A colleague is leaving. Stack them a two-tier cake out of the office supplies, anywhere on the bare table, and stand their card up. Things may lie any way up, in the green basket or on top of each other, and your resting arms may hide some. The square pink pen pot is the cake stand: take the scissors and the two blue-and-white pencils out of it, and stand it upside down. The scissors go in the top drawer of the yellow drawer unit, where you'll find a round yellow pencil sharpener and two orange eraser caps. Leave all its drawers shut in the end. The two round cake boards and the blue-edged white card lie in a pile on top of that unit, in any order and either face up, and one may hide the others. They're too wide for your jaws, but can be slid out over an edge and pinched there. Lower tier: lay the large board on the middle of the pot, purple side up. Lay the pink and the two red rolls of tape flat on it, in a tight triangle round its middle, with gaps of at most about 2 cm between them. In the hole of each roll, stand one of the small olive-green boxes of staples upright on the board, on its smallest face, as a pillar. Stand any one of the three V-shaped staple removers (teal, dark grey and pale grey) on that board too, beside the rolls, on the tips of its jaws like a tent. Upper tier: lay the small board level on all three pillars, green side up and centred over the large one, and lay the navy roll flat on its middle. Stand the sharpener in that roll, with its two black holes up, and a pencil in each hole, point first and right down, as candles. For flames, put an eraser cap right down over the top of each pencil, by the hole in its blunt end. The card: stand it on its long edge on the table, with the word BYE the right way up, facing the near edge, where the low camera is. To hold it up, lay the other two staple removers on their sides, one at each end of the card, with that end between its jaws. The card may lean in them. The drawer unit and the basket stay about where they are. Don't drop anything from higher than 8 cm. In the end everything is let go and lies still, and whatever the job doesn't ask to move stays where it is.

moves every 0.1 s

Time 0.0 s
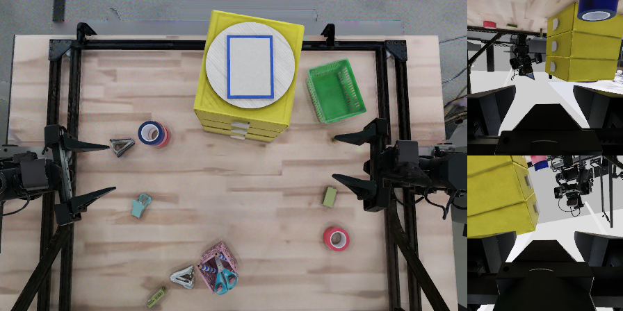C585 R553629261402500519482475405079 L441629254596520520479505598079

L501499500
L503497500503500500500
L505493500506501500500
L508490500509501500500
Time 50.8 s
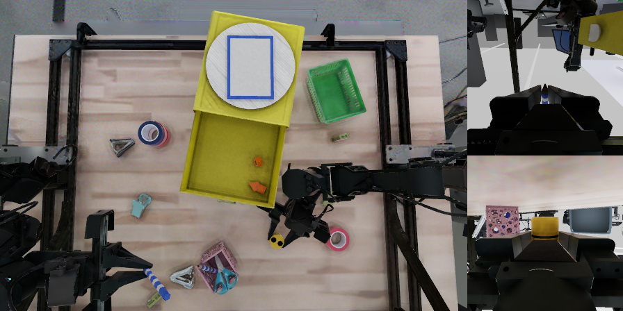C585 R528662209457531415589498454035 L467612211600499499501501600009

R505493506496493503490
R504496504497495502490
R502497502498496502490
hold
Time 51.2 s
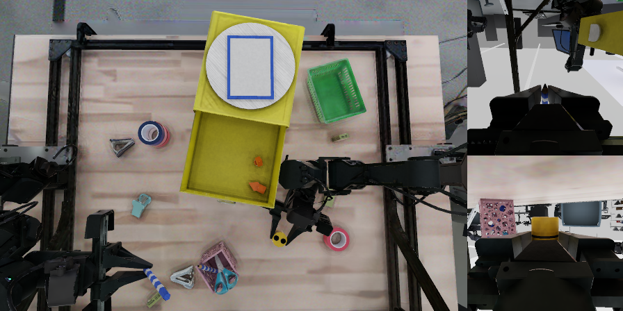C585 R529661211462527411592498460035 L467612211600499499501501600009

hold
hold
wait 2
R500503501502500500490
R501507503503500499490
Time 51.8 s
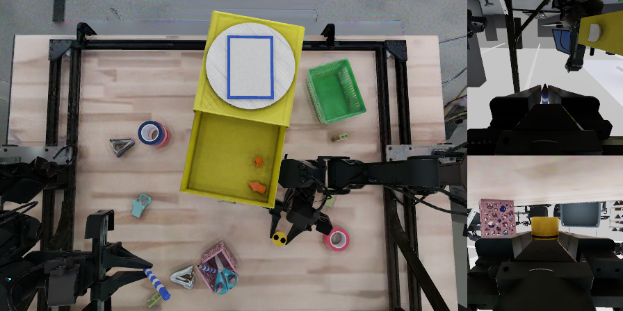C585 R529661211463528412592499461035 L467612211600499499501501600009

R500512502
R500516501
R500516500
R500514500
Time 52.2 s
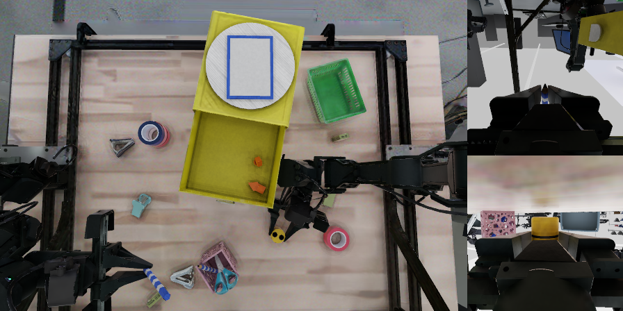C585 R530667211463529412592499461035 L467612211600499499501501600009

R500510500
R500506500
R500503500500500500521
R500501500500500500521
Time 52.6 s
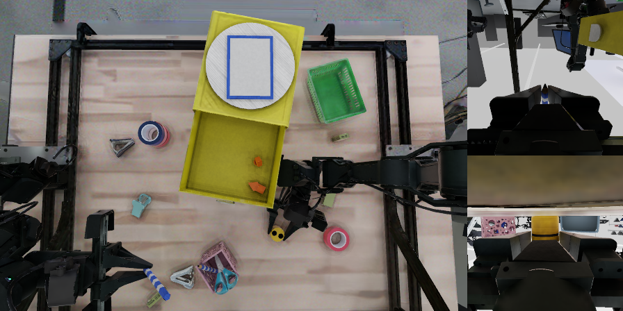C585 R530669211463529412592499461045 L467612211600499499501501600009

R500500500500500500517
hold
hold
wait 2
R503498506
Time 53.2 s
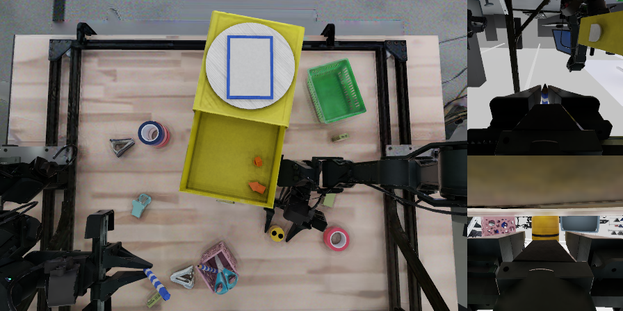C585 R530669212463529412592499461054 L467612211600499499501501600009

R506496512
R508496516
R508495516
R506488512
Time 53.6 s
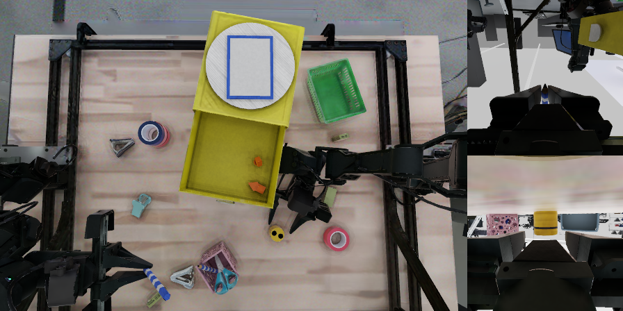C585 R532667217463529412592499461054 L467612211600499499501501600009

R504481507
R503475503500500500524
R502472501500500500524
R501482500500500500515
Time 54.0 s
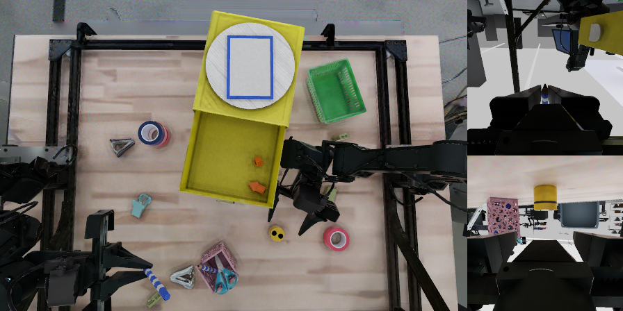C585 R533658219463529412592499461077 L467612210600499499501501600009

R501494499
R500500499
hold
hold
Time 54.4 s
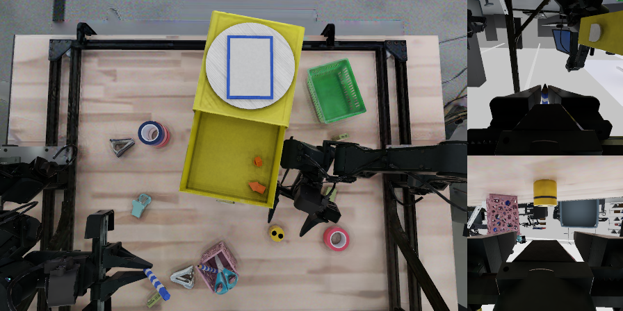C585 R533657219463529412592499461078 L467612210600499499501501600009

hold
L504498503502498500492
L514494508508491501492
L527488516515483501492
L536485523520476502492
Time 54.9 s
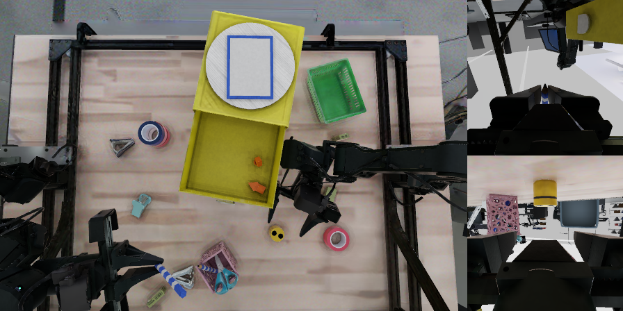C585 R533657219463529412592499461078 L474609215599500515486487598009

L540486527522472505492
L539489530523471508492
L535493529520474509492
L527497524516479509492
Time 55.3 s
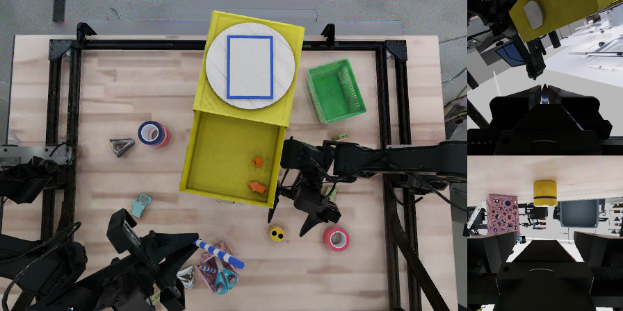C585 R533657219463529412592499461078 L489606226587500549456457578009

L517499516510486506492
L506499507504494502492
L501500502
hold
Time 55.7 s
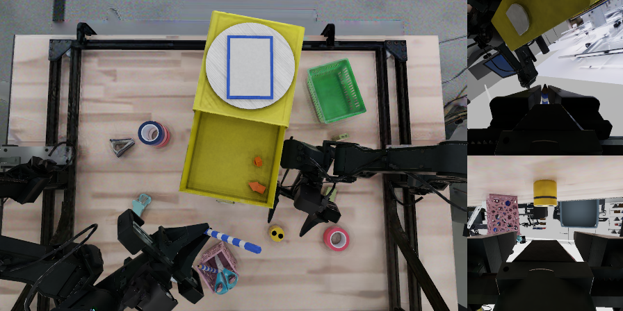C585 R533657219463529412592499461078 L492606229582499557451450571009

hold
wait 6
R506496505498502495500
R519487514493507485500
R528481520489512478500
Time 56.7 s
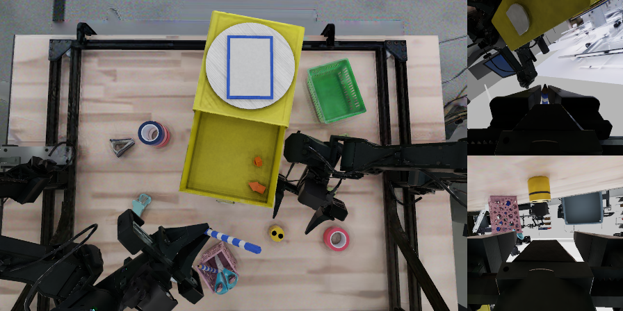C585 R537654222461529413588486455078 L492606229583499556451450571009

R526485515490511480500
R512493506495505491500
R503498501
hold
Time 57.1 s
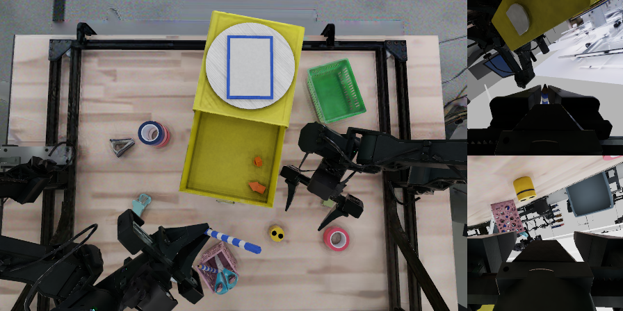C585 R542651225458529414582471451078 L492606229583499556451450571009

hold
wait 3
R498492502502501505500
R496474507505502518500
R496453511510502534500
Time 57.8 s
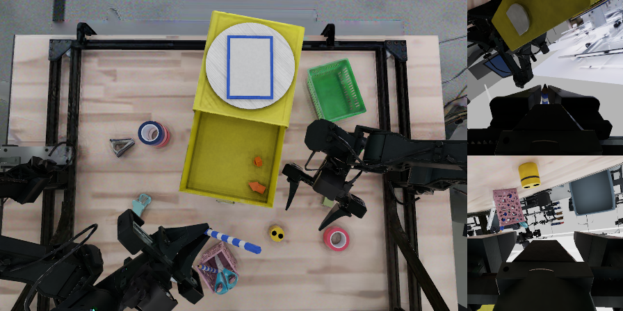C585 R540644227452525416585487448078 L492606229583499556451450571009

R501441512513502541500
R506445509513502539500
R507462505509502526500
R504484501504501511500
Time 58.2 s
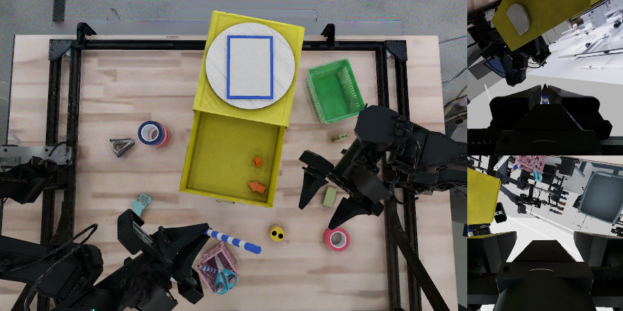C585 R541625230442512420579532448078 L492606229583499556451450571009

R501497500
hold
hold
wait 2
R492495502501502501500
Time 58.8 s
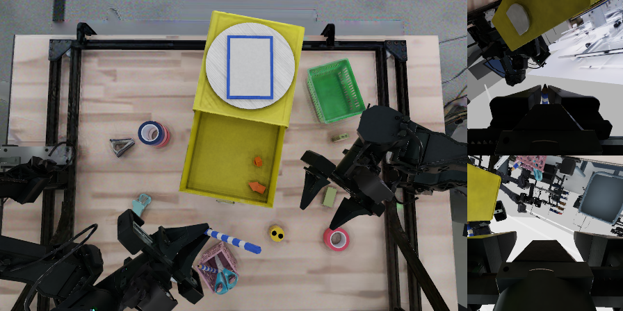C585 R541625230442512420578534448078 L492606229583499556451450571009

R469478505503506506500
R443456507503511511500
R428438506500515516500
R428429502496515518500
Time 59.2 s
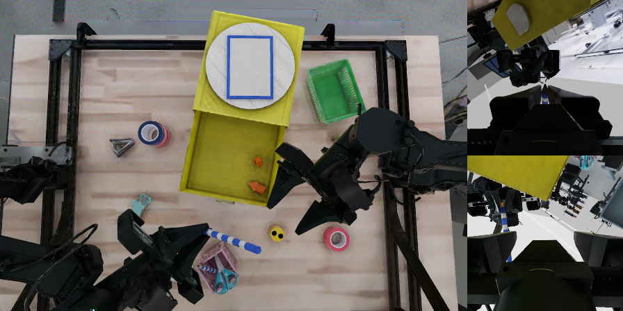C585 R518607232429503430563546438078 L492606229583499556451450572009

R441435498493512517500
R464455497493508512500
R486481498496503505500
R497496499
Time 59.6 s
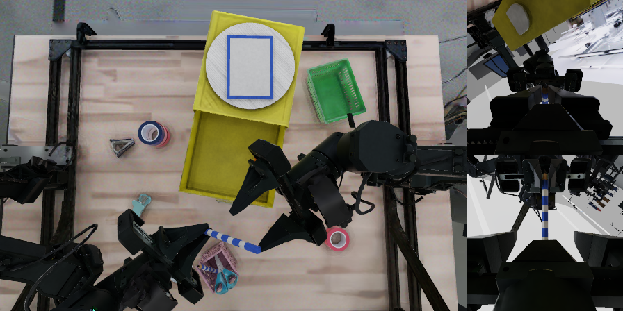C585 R505593231423489438550549429078 L492606229583499556451450572009

hold
hold
hold
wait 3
R496499498500500500460
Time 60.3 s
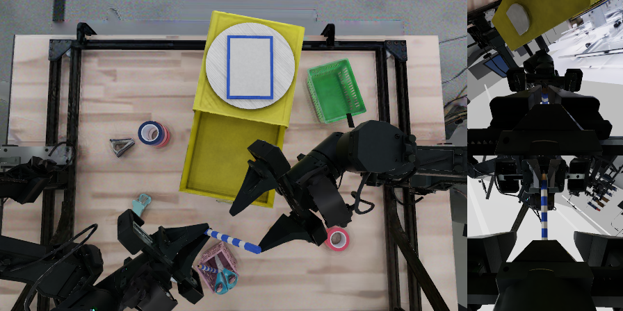C585 R505593230423489437551549429072 L492606229583499556451450572009

R492498495500500501460
R494499496500500500462
R495499496500501500481
R495498496500500500492
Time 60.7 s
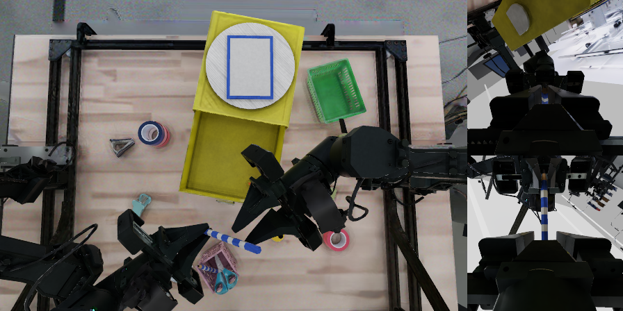C585 R503592228423489437550549429029 L492606229583499556451450572009

R494499496
R495500497
R496499497
R496500497
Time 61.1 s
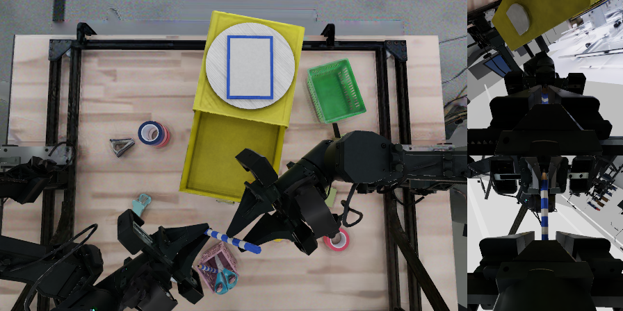C585 R501592227423489437551549429028 L492606229583499556451450572009

R496500496
R496499497
R497499497
hold
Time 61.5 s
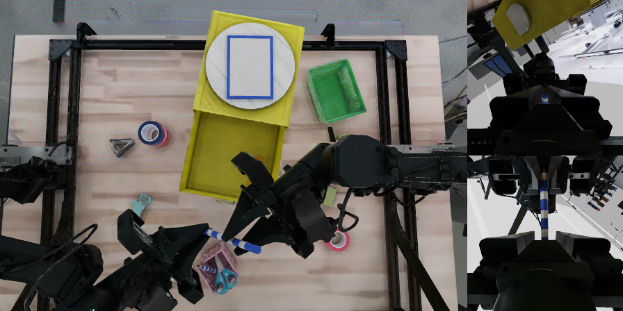C585 R500592226423489437551549429028 L492606229583499556451450572009

hold
R500499500501500501472
R500500501501501501472
R500500500500501500484
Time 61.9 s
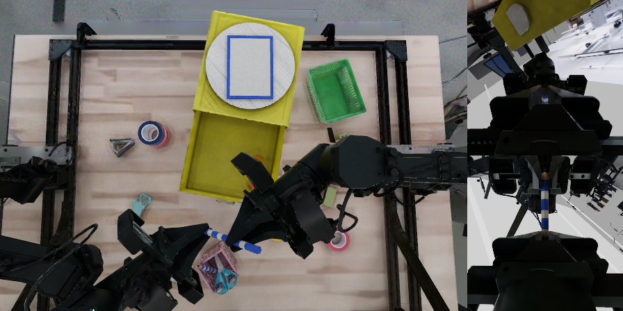C585 R499592226423489437550550429008 L492606229583499556451450572009

R500501500499500499492
R500501500500500500492
R500501500500500500492
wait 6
L500500500500500500523
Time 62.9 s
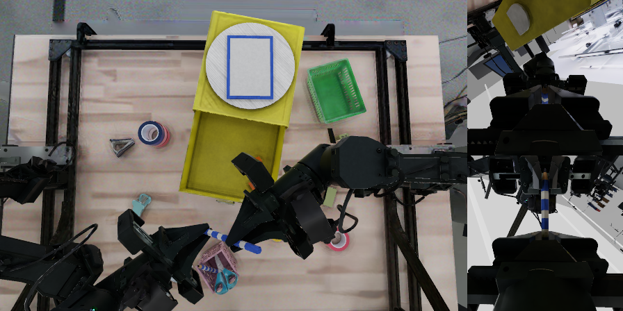C585 R499592226423489438550550429008 L492606229583499556451450572010

L500500500500500500523
L500500500500500500518
hold
hold
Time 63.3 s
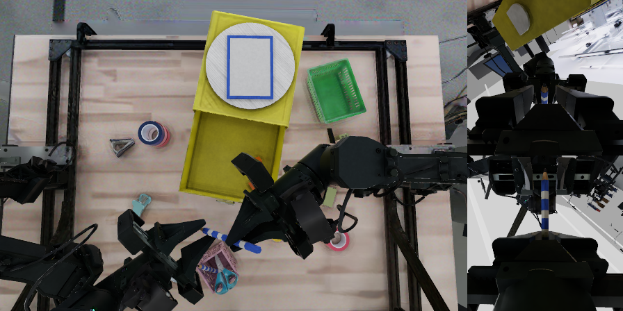C585 R499592226423489438550550429008 L492606229583499556451450572030

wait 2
L497500498
L495500496
L494500496
L495500497
L495500498
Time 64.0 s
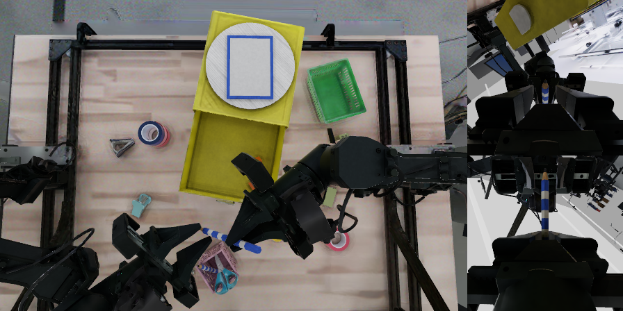C585 R499592226423489438550550429008 L490606227583499556451450572030

L495501497
L496500497
L496500498
L496500498
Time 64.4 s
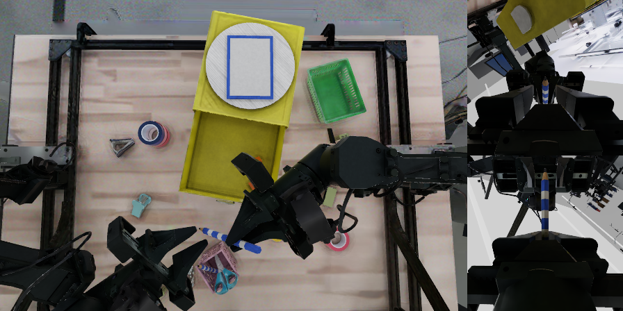C585 R499592226423489438550550429008 L488606226583499556451450572030

L496500498
L497500498
L497500498
L496500498
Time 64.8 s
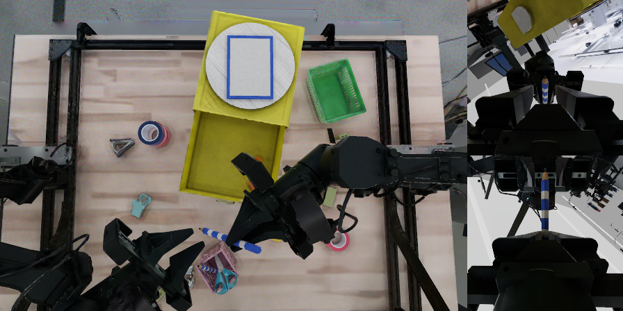C585 R499592226423489438550550429008 L487606225583499556451450572030

L496500498
L497500498
L497499498
L497500498
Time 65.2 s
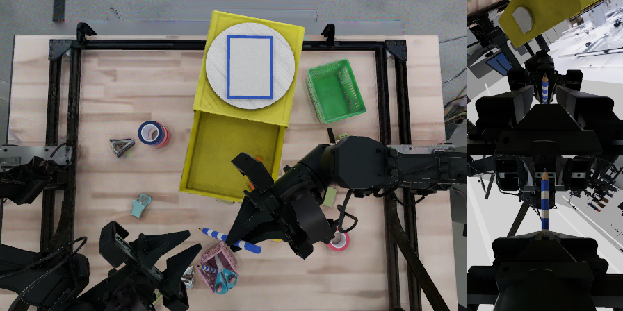C585 R499592226423489438550550429008 L486606224583499556451451572030

L497501498
L499500499
hold
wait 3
L489497502
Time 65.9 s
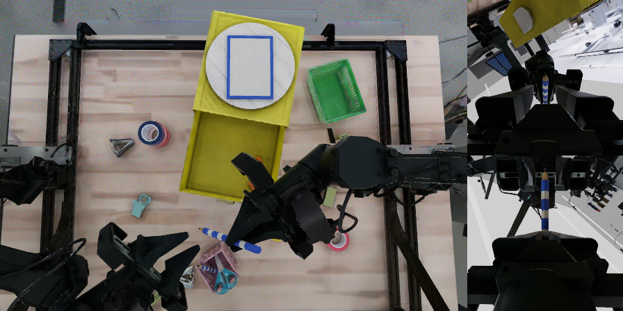C585 R499592226423489438550550429008 L485605224583499556451451572030

L465492509
L448490515500500501500
L456494514
L479498508
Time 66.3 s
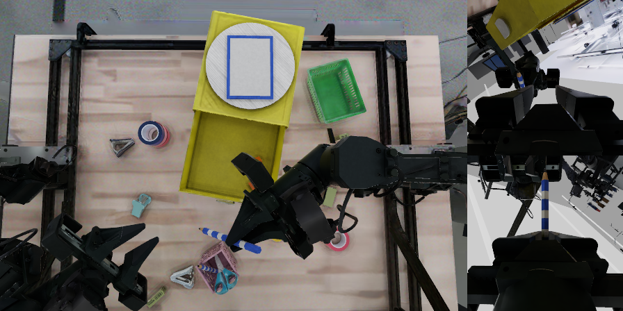C585 R499592226423489438550550429008 L469602228583499556451451572030

L495500502
hold
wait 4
R504503496498501497492
R514512487493503490492
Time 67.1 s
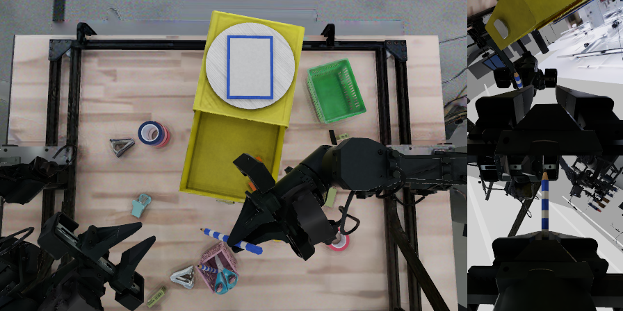C585 R501593225422490439551547428008 L468602229583499556451451572030

R526528479488506480492
R537543478486510474492
R543551482488511473492
R540549489491511478492
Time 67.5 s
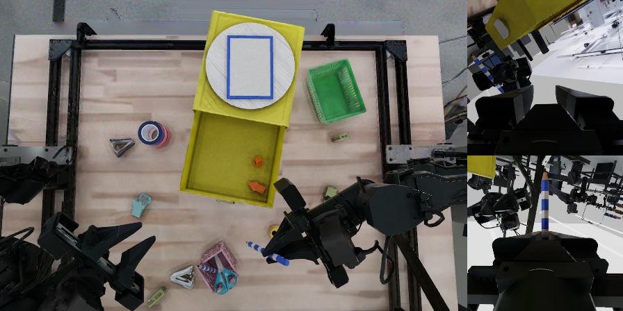C585 R516609217414509450551518416008 L468602229583499556451450572030

R527534496495508486492
R512515500498503494492
R502504501
hold
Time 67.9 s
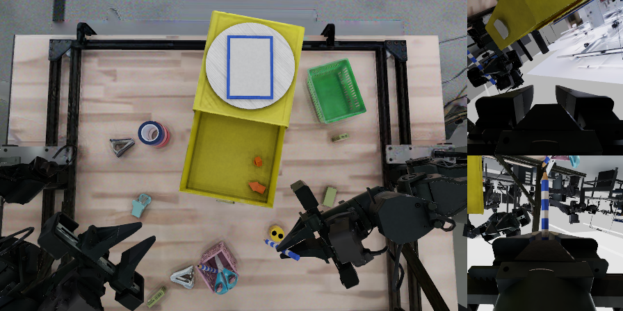C585 R521615217413515454548511413008 L468602229583499556451450572030

hold
hold
R501530495499502490492
R508584487499506474492
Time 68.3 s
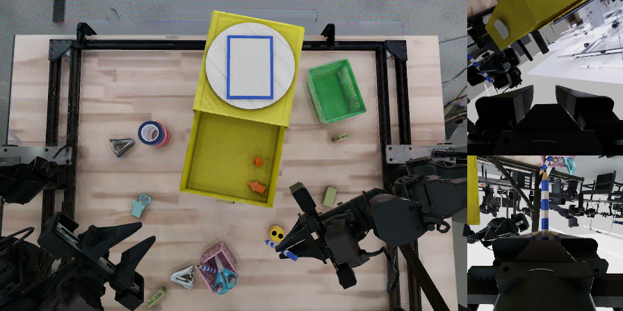C585 R522623215414523455548506412008 L468602229583499556451450572030

R515599487500508470492
R512557495501505483492
R503512500500502496492
hold
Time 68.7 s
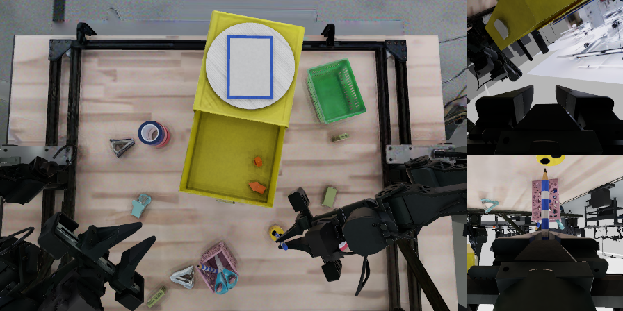C585 R526643213418541461542498409008 L468602229583499556451450572030

hold
hold
hold
R499503499501499499492
R499506499
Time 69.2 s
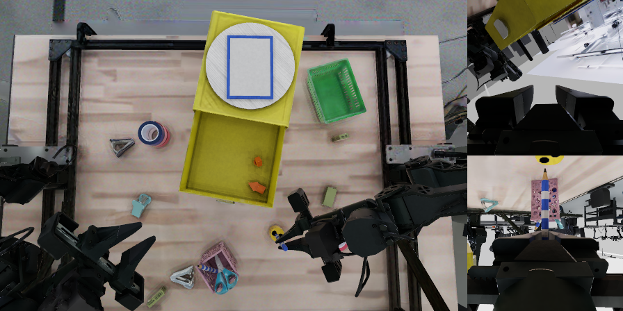C585 R526644213418542461542498409008 L468602229583499556451451572030

R499508500
R500508500
R500505500
R500504500
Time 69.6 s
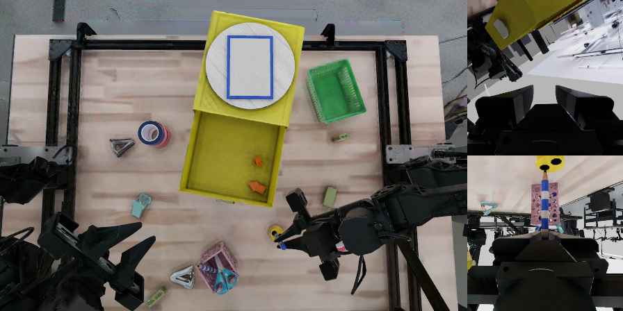C585 R525646213418542461543498410008 L468602229583499556451451572030

R500505500
R500505501
R501506501
R500505500
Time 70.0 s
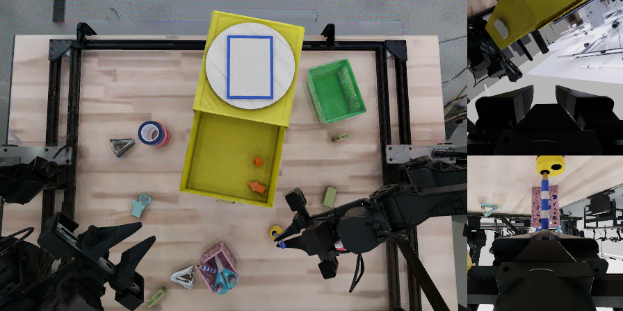C585 R525647213418542461543498410008 L468602229583499556451451572030

R500506500
R500503500
R501502501
hold
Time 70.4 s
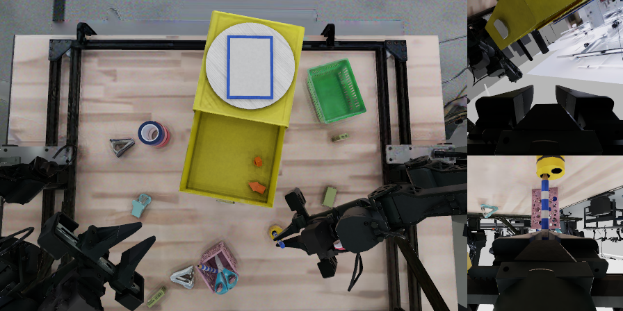C585 R525648213418542461543498410008 L468602229583499556451451572030

hold
R500507500
R500512500
R500511500
